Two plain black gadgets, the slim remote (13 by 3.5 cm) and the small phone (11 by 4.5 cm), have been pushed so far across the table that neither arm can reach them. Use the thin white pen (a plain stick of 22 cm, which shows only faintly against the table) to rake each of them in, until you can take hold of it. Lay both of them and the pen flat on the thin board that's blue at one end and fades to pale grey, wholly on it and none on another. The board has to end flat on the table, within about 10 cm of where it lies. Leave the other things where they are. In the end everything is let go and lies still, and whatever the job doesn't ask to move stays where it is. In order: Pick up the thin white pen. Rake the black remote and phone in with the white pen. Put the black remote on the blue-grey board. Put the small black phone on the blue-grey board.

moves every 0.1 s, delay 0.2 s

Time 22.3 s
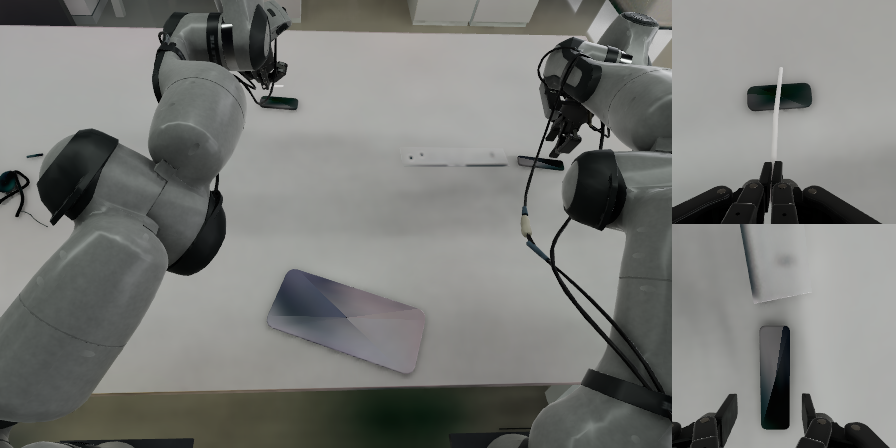C558 R651693437500600500515500599058e607601328 L461672465505594534599500485006e442604323

R502529503 L500517497499500500495
R501516502 L501504486
R501511502 L498499478497500500495
R500507502 L497499463495500501495
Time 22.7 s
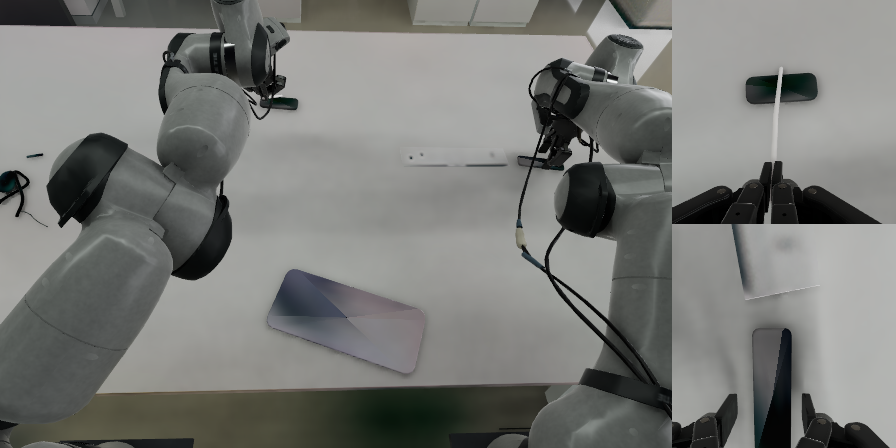C558 R651705437500600500515500599058e608607329 L460679463505594534599500485006e444603322

R500506501 L499499456494500501495
R500503500 L496499456494500501495
R501501501 L495499457494500501495
R500501501500500500460 L496499458494500501495
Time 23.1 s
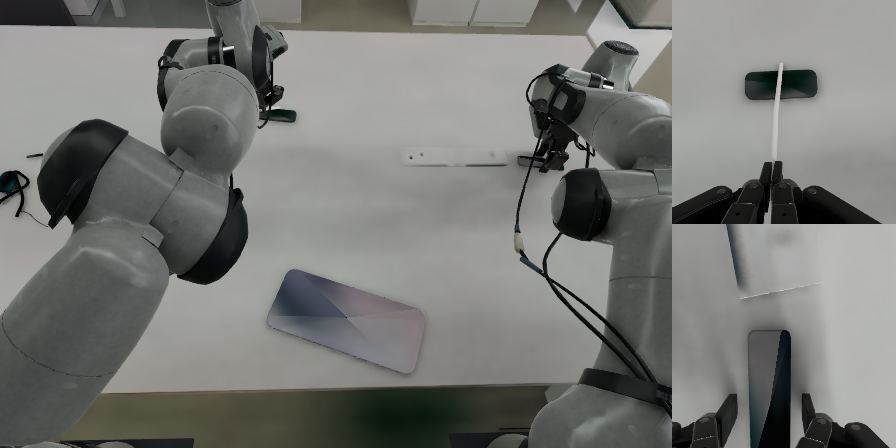C558 R651708437500600500515500599058e609610329 L459679449505596527599500485006e451590314

R500501501500500500460 L496499457494500502495
R500501500500500500460 L496499457494500502495
R500500500500500500460 L497498457494500501495
R500501500500500500465 L497498458494500501495
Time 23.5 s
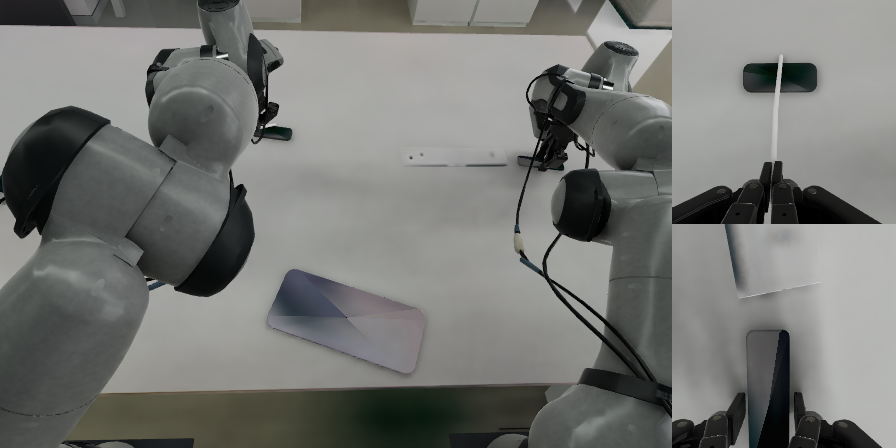C558 R651708437500600500515500599040e609611329 L458678432503598519599500485006e455578305

R500501500500500500466 L496498458494500501495
R500501500500500500466 L497498462494500502495
R500501500500500500466 L497498467495500501495
L498499483
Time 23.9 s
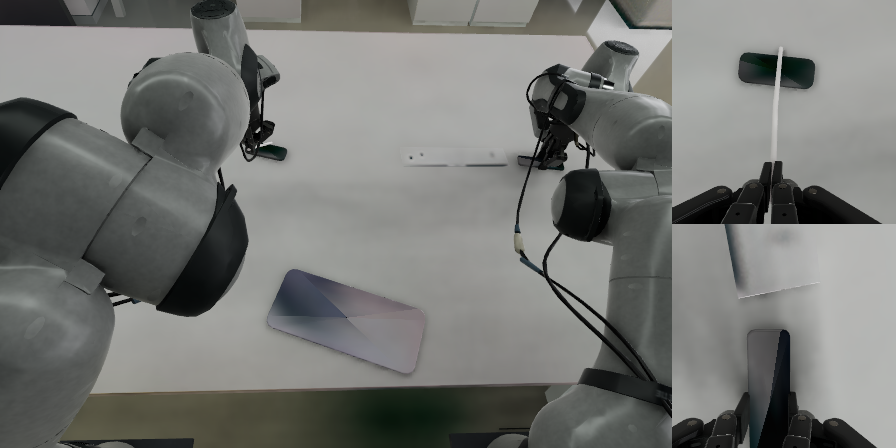C558 R652708437500600500515500599035e609611329 L456677414502599510599499485006e455568296

L499500495
L499500503
L500500503
L500500502
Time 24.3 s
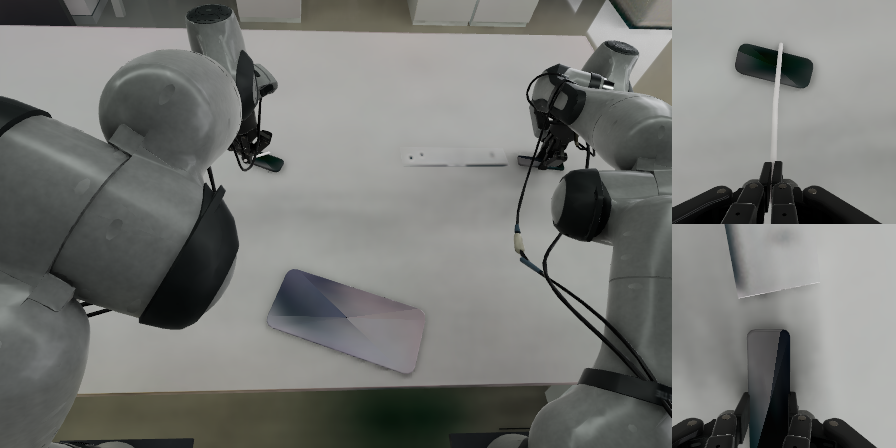C558 R652708437500600500515500599035e609611329 L455677407502600507599499485006e454564293

hold
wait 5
L500485500
L500471500
L507475489502510496495
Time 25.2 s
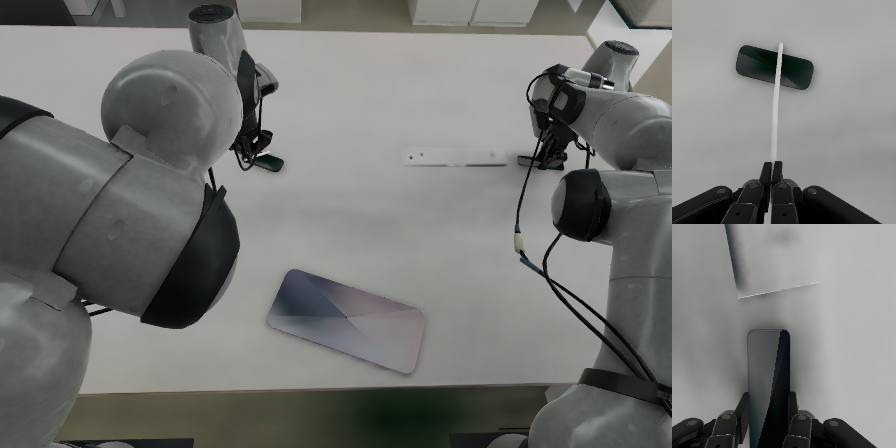C558 R652708437500600500515500599035e609611329 L455676408501600507599500485006e454563292

L512492478504519493495
L516512470506523490495
L519515470507526489495
L520513470508527488495
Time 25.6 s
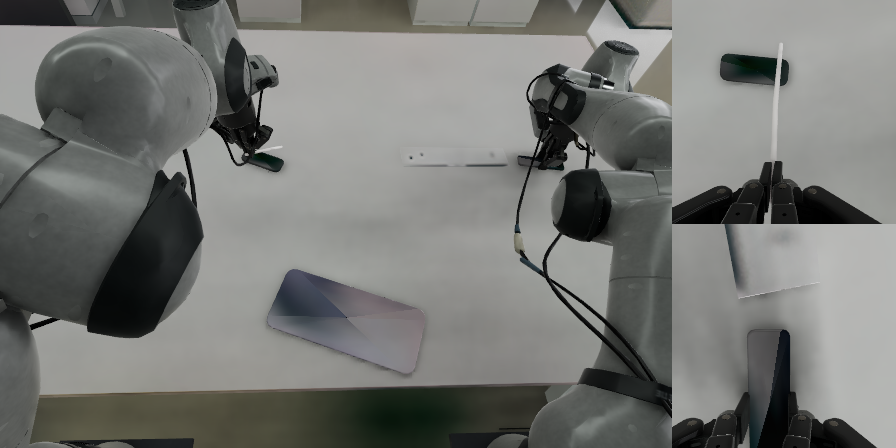C558 R652708437500600500515500599035e609611329 L459670403509599510594494466006e448556288

L518513470508527488495
L518514469507527488495
L519513470507527488495
L521513469507527488495
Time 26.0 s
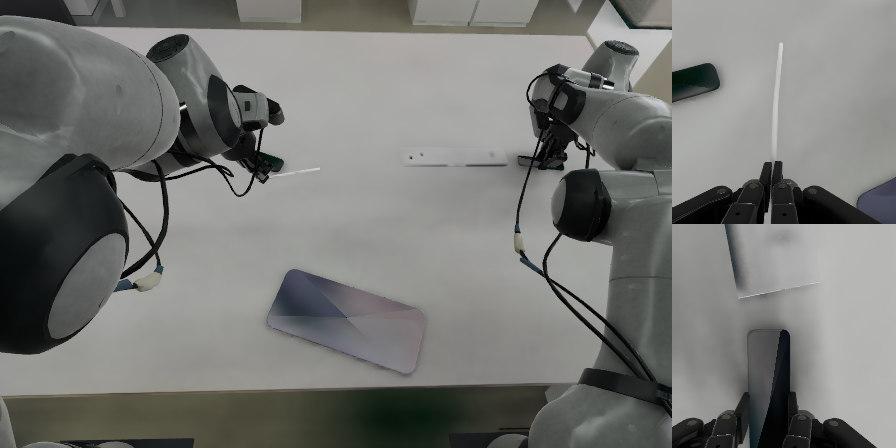C558 R652708437500600500515500599035e609611329 L467675390530595511571486431006e439549284

L522514467507527488495
L524516463507527488495
L525517460507526488495
L528519454507526488495
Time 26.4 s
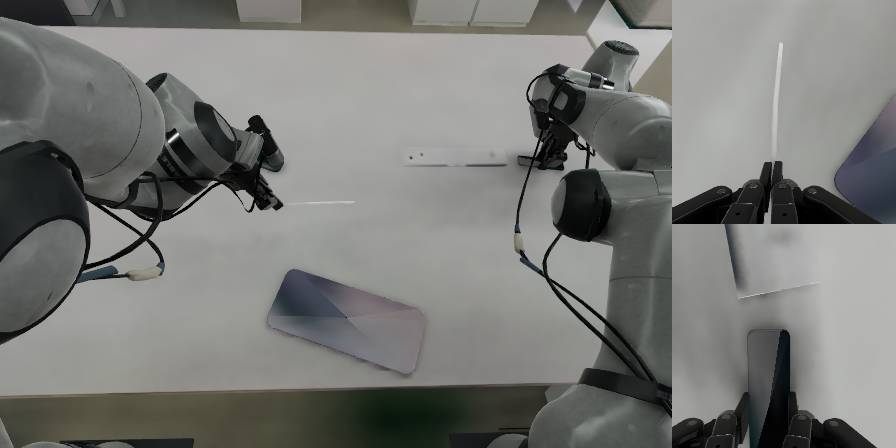C558 R652708437500600500515500599035e609611329 L476681376548588503533485407006e435547284

L530520452507526489495
L531523450507525489495
L532524450507525489495
L524524462505518492495
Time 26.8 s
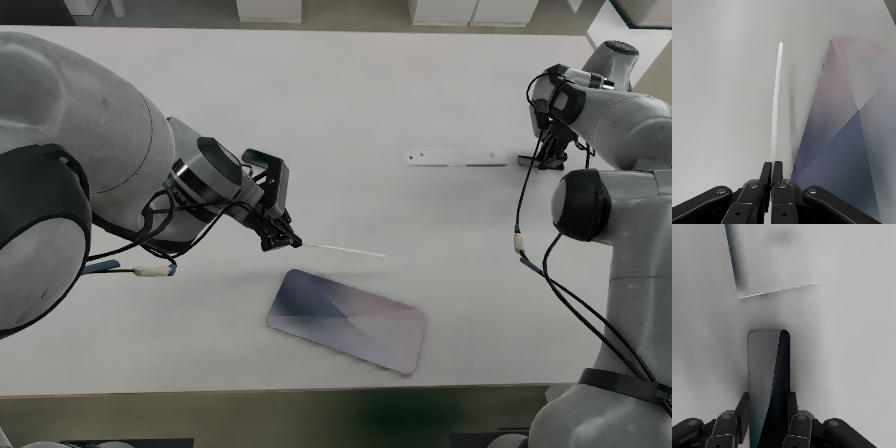C558 R652708437500600500515500599035e609611329 L487689356561579488492492401006e435548286

L515525475503512495495
L506522491502505497495
L502520498
L500515502
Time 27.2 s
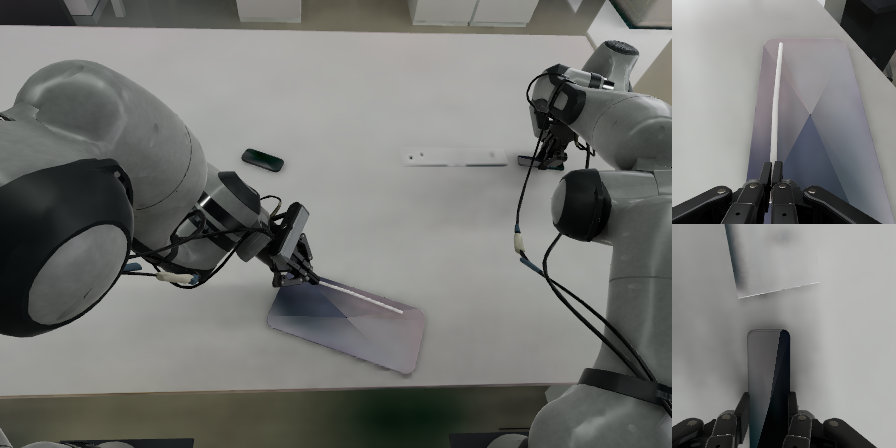C558 R652708437500600500515500599035e609611329 L496699341564573477467499406006e440552290

L501512500
L501507500
L500503501
hold
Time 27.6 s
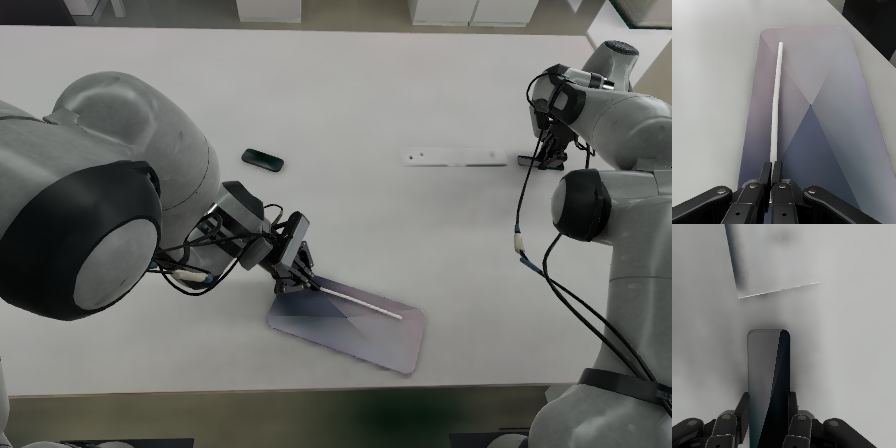C558 R652708437500600500515500599035e609611329 L496705341565573477467500406006e442556293

hold
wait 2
R500486499 L499501499500500500522
R500470499 L499501500500500500522
R490463489 L499500500500500500520
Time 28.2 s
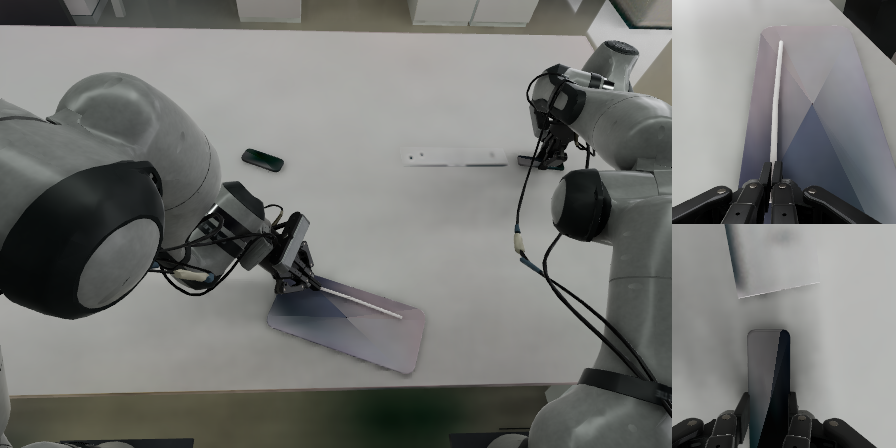C558 R652708437500600500515500599035e608609329 L496705341565573477467500405006e442557294

R479467477 L500499500500500500510
R466487463499501499490 L501483500
R477496472 L500484500
R474500466500502499490 L499473499
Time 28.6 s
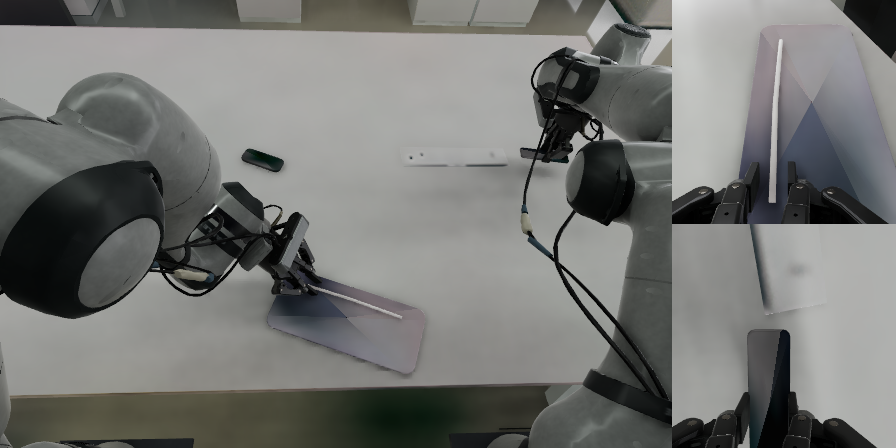C558 R646696432499600500515500599035e604593326 L496705341565573478467500405028e442556293

R468498460 L492478510501501503500
R454496447501502500490 L488474524502501506500
R452494448501503499490 L479485545503501511509
R458497449 L474498556503501514509
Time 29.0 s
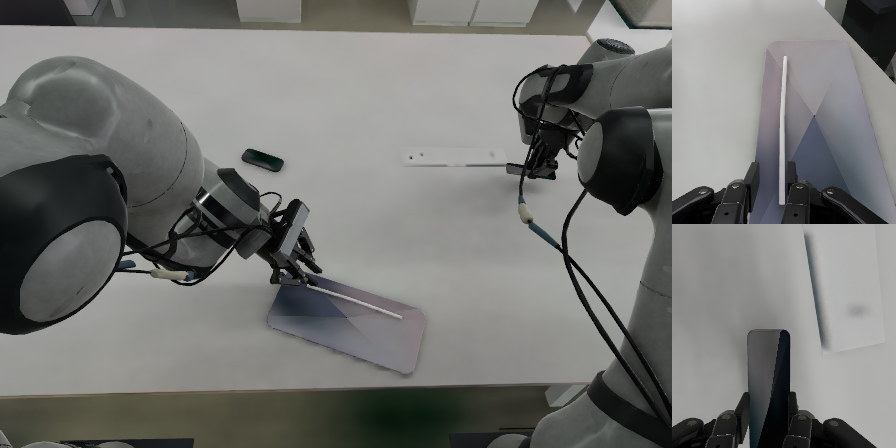C558 R631697418500600499517501599035e596574319 L495695345563574479467501406028e438552290

R460497450500502499490 L472504564504501515512
R458496450501503500490 L473503563504502514505
R457495449 L472500562504501514511
R458496449501502500490 L473500562503501514506
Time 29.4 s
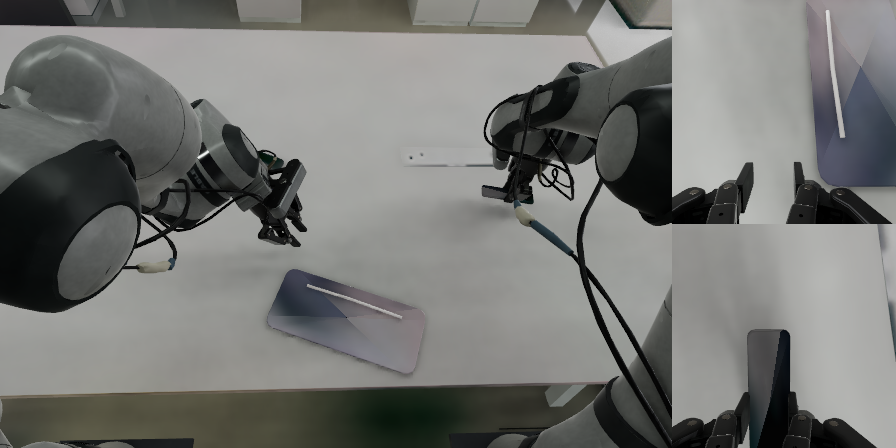C558 R611696398500600499520501598035e587558307 L485693369548586484466502406040e439555294

R457497450500503500490 L472501562503501514511
R457497451500503500490 L473501563504501514506
R457497451500503499490 L472500563504501515512
R457497451 L472500562504501515507
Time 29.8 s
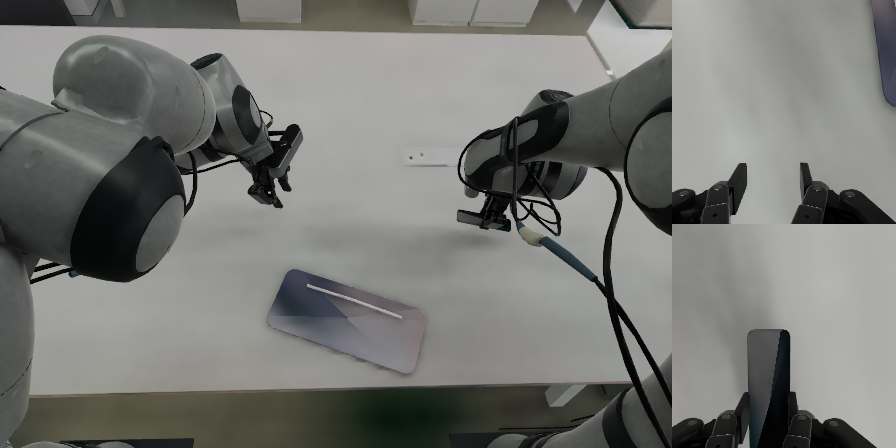C558 R592696378500600499523501597034e582548295 L474694396530595490464502407051e442565303

R457497450501502500490 L473500562503501514512
R458497451501503500490 L473500562504501514506
R458497450501503500490 L478500550503501512507
R456497451500503500490 L484499538502500509500
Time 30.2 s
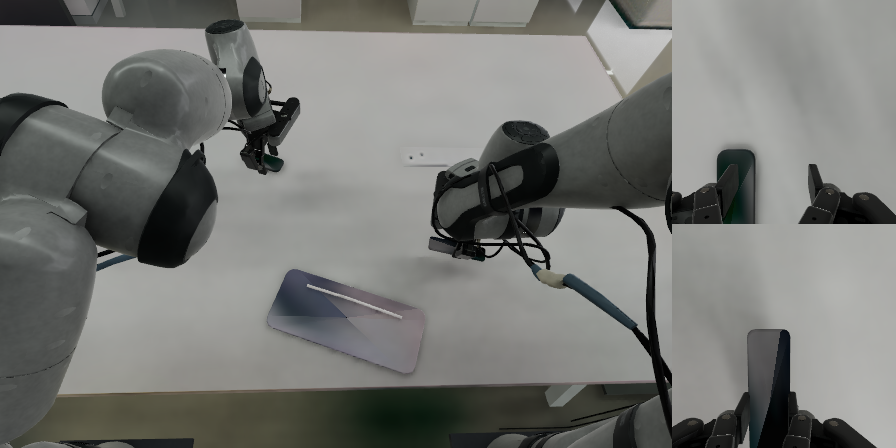C558 R573695358500600499526500597034e579542283 L463694422510599497462501407065e444580313

R456497451 L492498517500500504500
R457497452500503500490 L496498506
R457497451501503500490 L500499498
R457498451501503500490 L501499499
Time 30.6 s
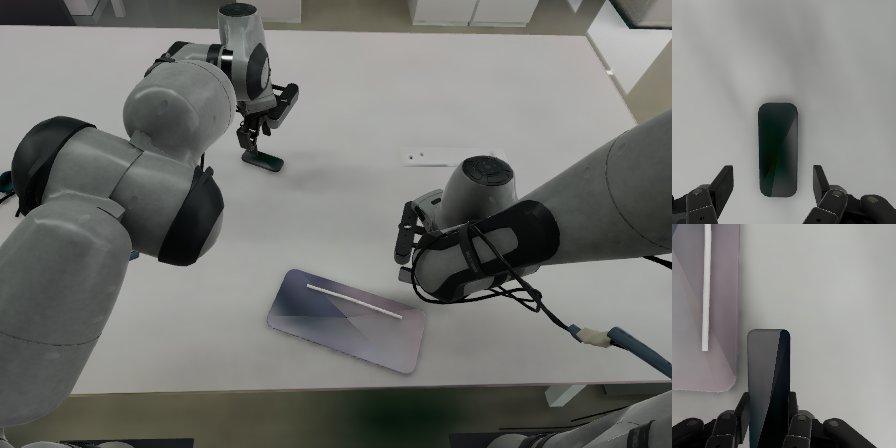C558 R553695338500600499529501596034e577538272 L458694435501600500462500408070e442593320

R458499452
R458499453500502501490 L498498500
R473511469 L498499500
R487524484
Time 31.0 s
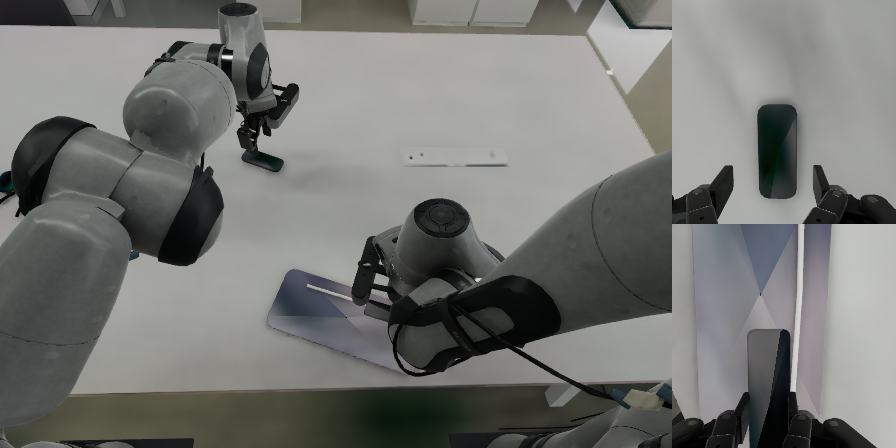C558 R534694319501600500532500595034e575537265 L458694435501600500461500408070e442593320

R500528498
R500521501
R501510502
R502509501
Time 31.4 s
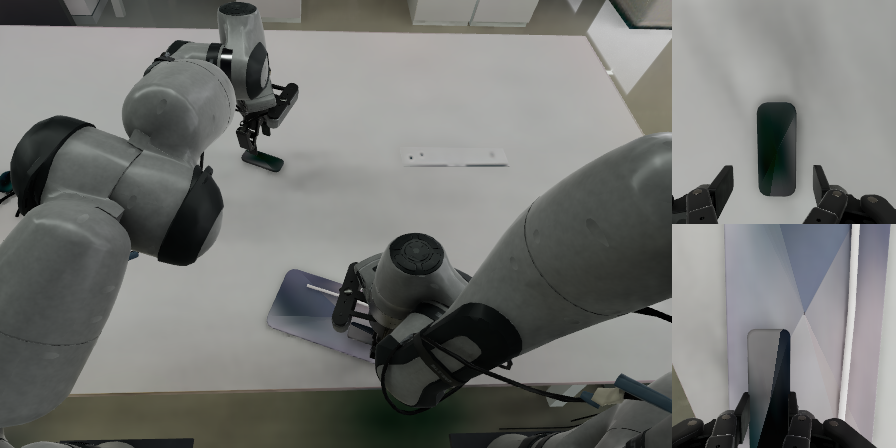C558 R528703312500600500532500595035e568540271 L458694435501600500462500408070e442593320

R501507500
R501502501
R501498501
R502498500
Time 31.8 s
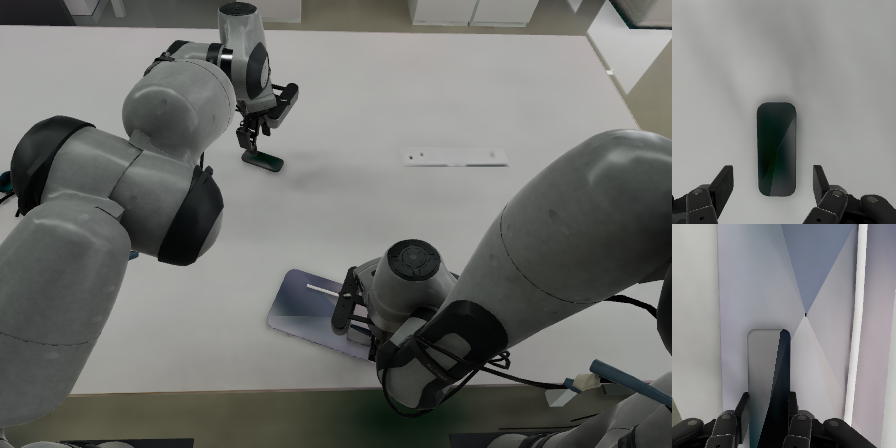C558 R528707312500600500532500595035e564541275 L458694435500600500462500408070e442593320

R502499500
R502499500
R502499500
hold
hold
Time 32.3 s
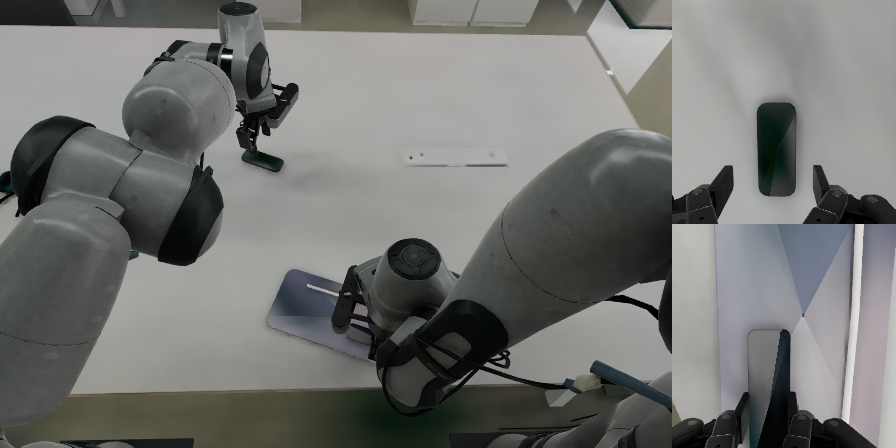C558 R528707313500600500533500595035e565541275 L458694435500600500462500408070e442593320

hold
hold
R500499500500501499520 L500513500
R500499500500501499520 L499526500
R499499500500500500520 L499533502
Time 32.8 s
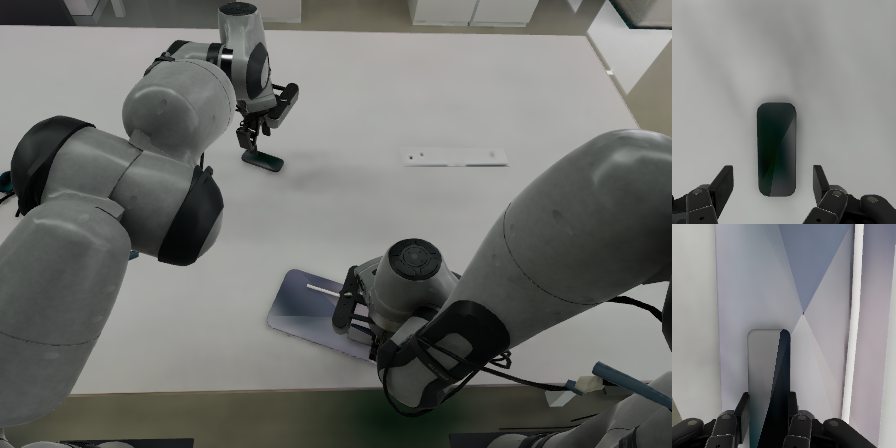C558 R528706312500600500533500594035e565541275 L458694435500600500462500408070e442594320

R500500500500500500513 L500529503
R501485500500500500505 L501517502
R500470500 L501511501
R510461506500503500500 L501507501
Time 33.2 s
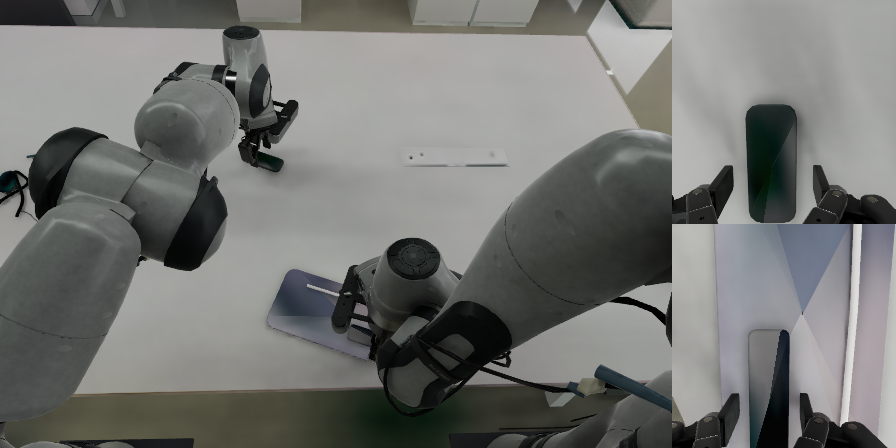C558 R528706313500600500533500594055e566540272 L457706435500600499462499408070e442599322

R520464512499506500500 L501505501
R538475526499511500500 L501503501
R547479535499514500500 L502502501
R553481539500515500500 L501501501501500500460
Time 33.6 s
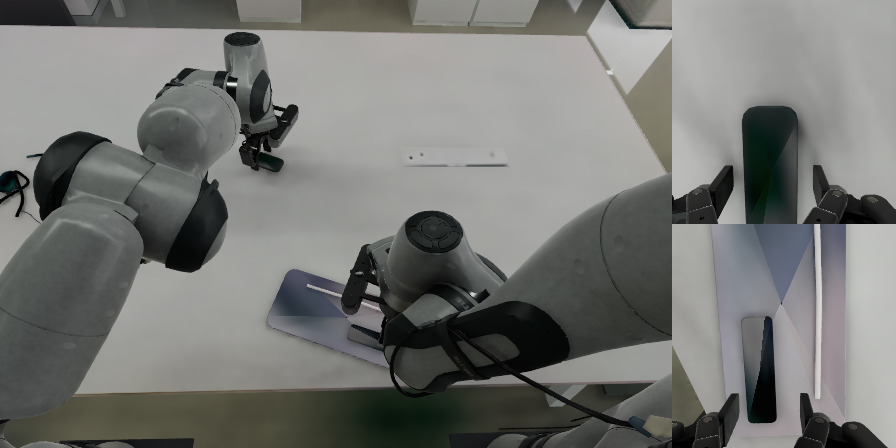C558 R534692317500600500540500592055e578536259 L457709435500600499461499408070e441601323

R551480538500515499500 L501500501501500500460
R549480537500515499500 L501500500500500500460
R550480537500515499500 L500499499500500500460
R550481538500515500500 L500499500500500500460
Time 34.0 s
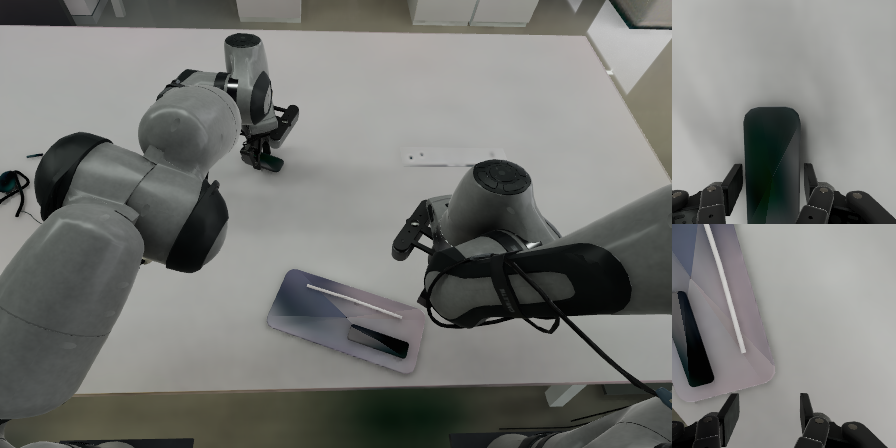C558 R555683332500600500560500580055e586535254 L457710435500600500461500408051e441602323

R551480537499515500500 L500500500500500500460
R550480538499514500500 L500500500500500500460
R548481538499514499500
R537486529499512499500
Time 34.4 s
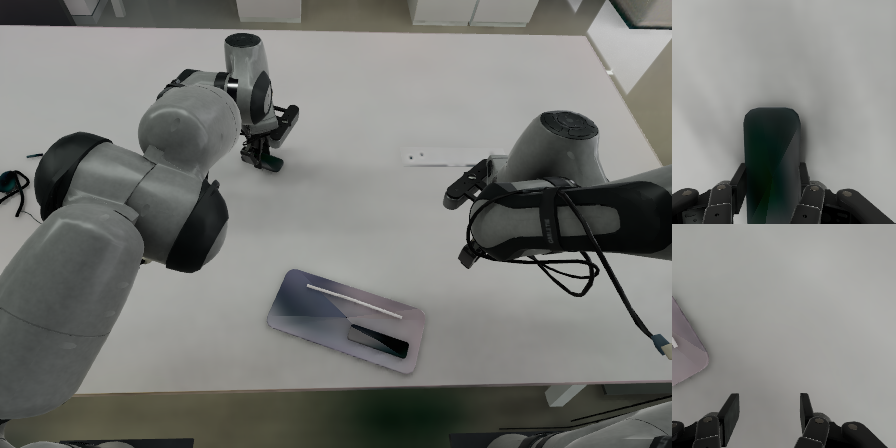C558 R577675348499600501577500564055e588535255 L457710435500600500462500408045e441602323

R528490521499509500500
R512495510500504500500
R503498503
R497501498
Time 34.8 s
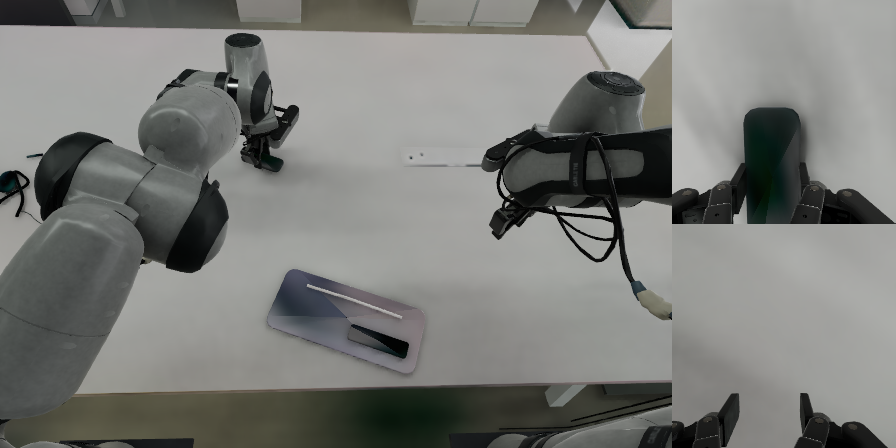C558 R592669359500600500586500551055e589536260 L457710435500600500462500408045e441602323

hold
hold
hold
L500485500
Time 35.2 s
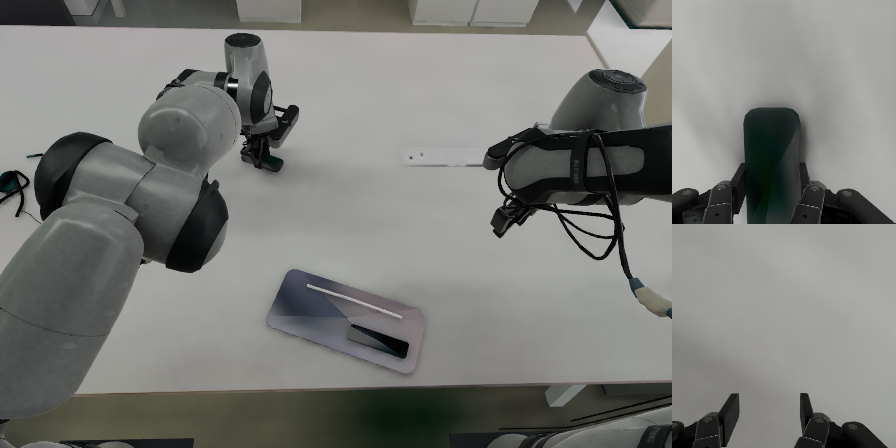C558 R592669359500600500586500551055e589536261 L457710435500600500462500408045e441601322

L500470500
L504464487
L507470474
L515488454
L518497442501499500490
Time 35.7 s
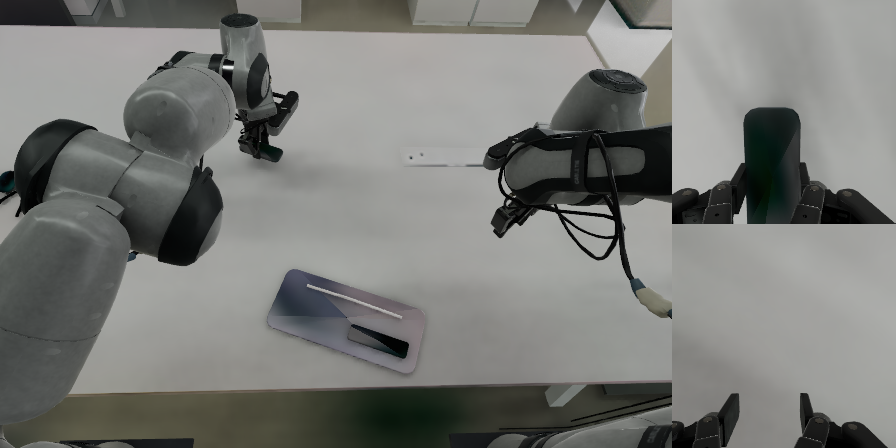C558 R592669359500600500586500551055e589536260 L458698433500600500462500408045e442592319

L519502435
L518500437501498500490
L517499440
L518499440
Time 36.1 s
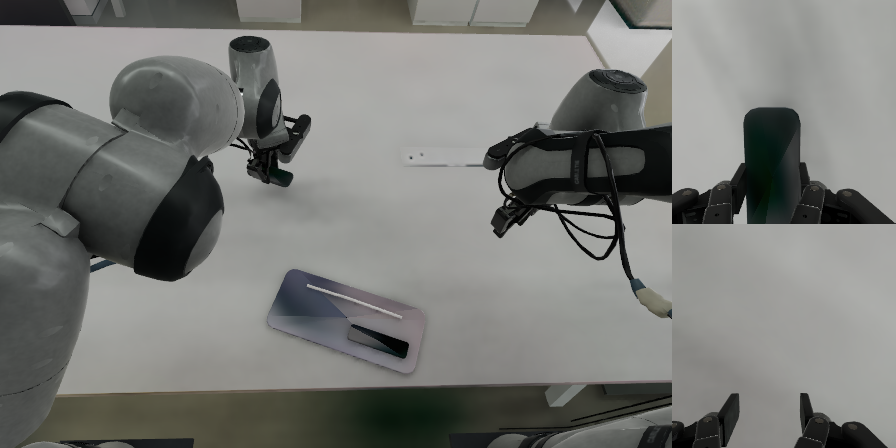C558 R592669359500600500586500551055e589536260 L467696409501600500462500407045e448572306

L518499439500499501490
L518499439
L518498440500498500490
L518499440
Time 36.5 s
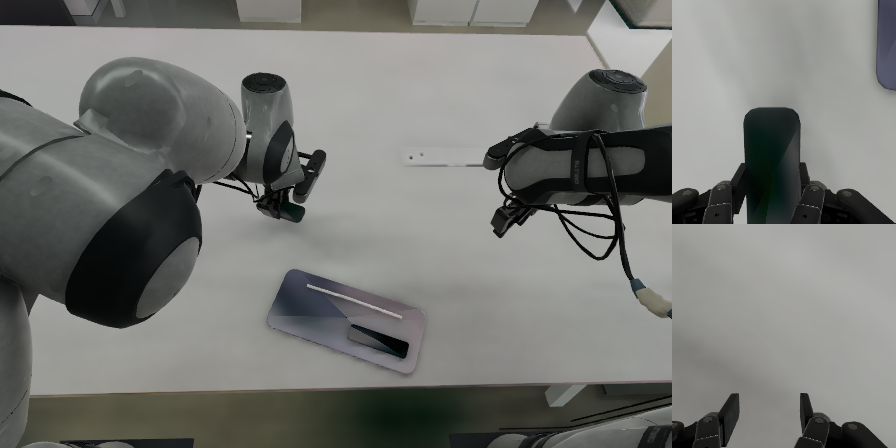C558 R592669359500600500586500551055e589536260 L475696383500600499463499407045e448559292

L518499440
L518498440501498501490
L518498441
L518498441
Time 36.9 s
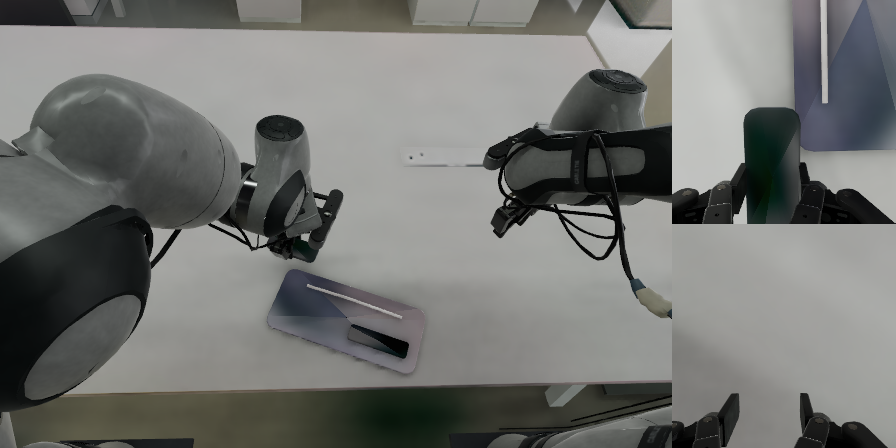C558 R592669359500600500586500551055e589536260 L483695357500600499465499406045e445550280

L517500443
L517501444500498500490
L511513464
L505525484
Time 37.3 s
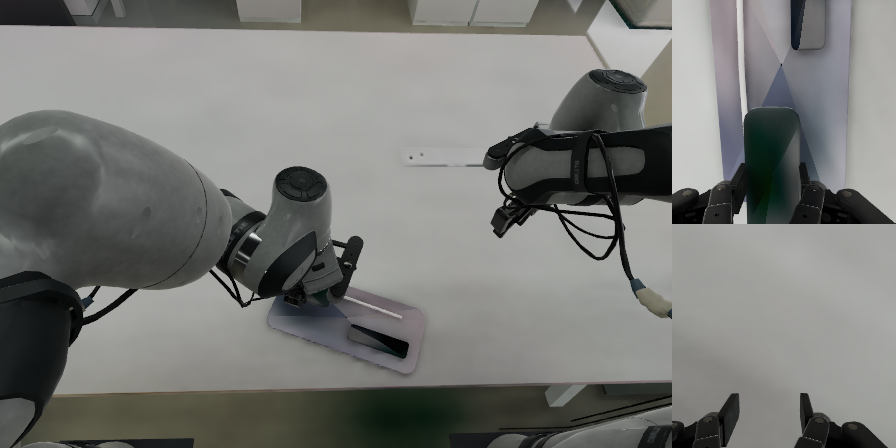C558 R592669359500600500586500551055e589536260 L491695332500600500466499406045e442545270

L499528501
L500522502
L502512502
L499511502
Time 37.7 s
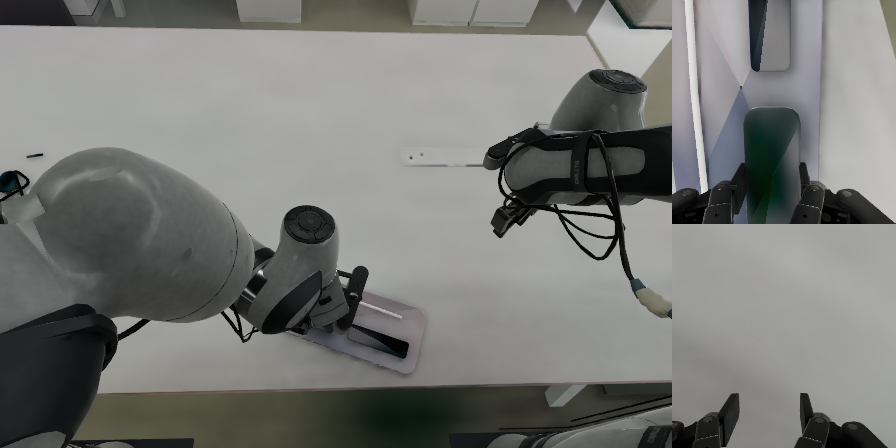C558 R592669359500600500586500551055e589536260 L493704324499600500466500406045e446547270

L500508502
L500504502
L500500502
hold
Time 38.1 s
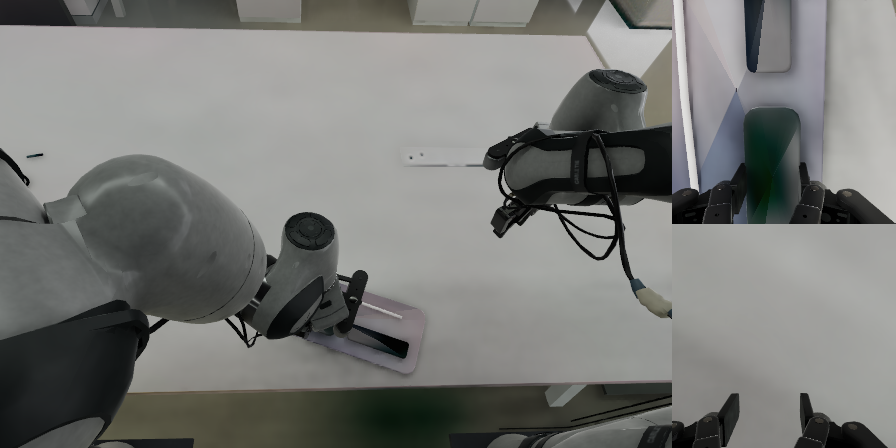C558 R592669359500600500586500551055e589536260 L493707324500600500466500406045e449549272

hold
hold
L499500501500500500521
L499499501500500500521
L500499501500500500521
